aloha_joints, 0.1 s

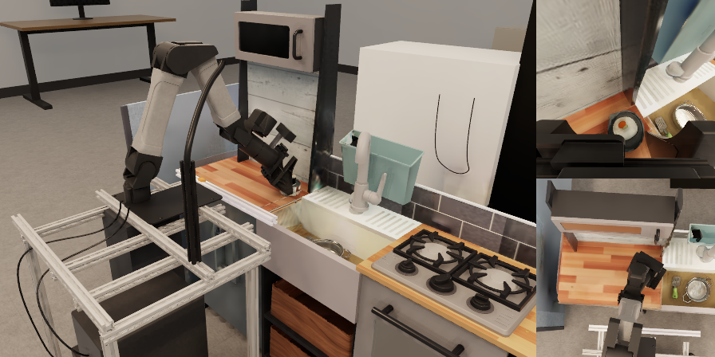R joints -8 113 45 25 15 12, 412 -97 120, 67 -37 -64, -47 -88 1, 74. Camera -437 -950 679, 62 67 -40, 74 -68 0
[-0.146, 1.964, 0.792, 0.441, 0.269, 0.213, 1.00]

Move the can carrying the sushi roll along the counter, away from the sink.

[-0.148, 1.965, 0.803, 0.441, 0.268, 0.213, 1.00]
